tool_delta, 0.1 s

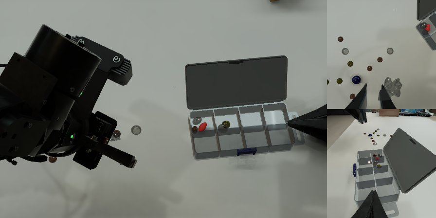R 180 665 351, -97 23 8, 8 0 100, 0. L -86 625 317, 23 89 40, 87 0 -50, 18. Camera 695, 0 87 49, 100 0 0

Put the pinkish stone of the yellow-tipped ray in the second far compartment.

R487497500501493501500 L465465493500500501499
